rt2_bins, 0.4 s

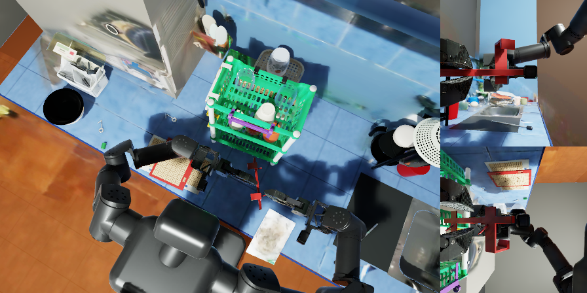R 332 -181 276, -3 99 -10, 1 10 100, 27. L 346 -126 272, 3 -100 9, 0 -9 -100, 12. Camera 124 -81 1435, 24 12 -96, 46 -89 0

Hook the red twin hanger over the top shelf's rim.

0 128 145 127 128 127 128 182 128 128 128 128 128 128 255
